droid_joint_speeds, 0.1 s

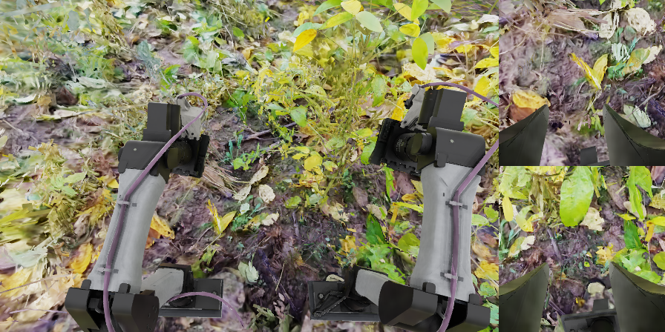R joints -13 69 86 -69 -7 4, 261 -269 395, 61 -2 -79, -22 -97 -14, 57. L joints -4 66 73 -58 6 8, 271 196 351, 61 -15 -78, -24 -97 0, 51. Camera -133 31 981, 54 3 -84, 2 -100 -2

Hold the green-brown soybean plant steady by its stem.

[-0.11, -0.30, -0.39, 0.28, -0.11, 0.29, 0.36, -0.38, -0.23, -0.56, 0.50, -0.05, -0.08, 0.43]
